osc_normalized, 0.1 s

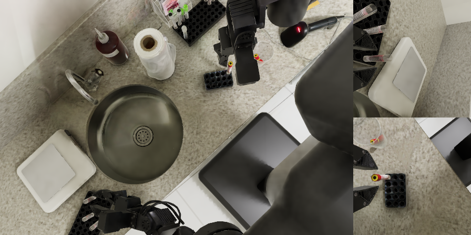R 301 -92 136, 1 1 -100, 57 82 1, 28. L 277 499 71, 68 57 -47, 64 -76 0, 29. Camera 139 145 873, 20 -1 -98, -67 -73 -13

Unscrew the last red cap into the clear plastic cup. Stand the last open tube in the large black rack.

[-0.005, 0.005, 0.002, 0.000, 0.000, 0.000, 0.46, 0.020, -0.035, -0.001, -0.003, -0.010, -0.030, 0.42]
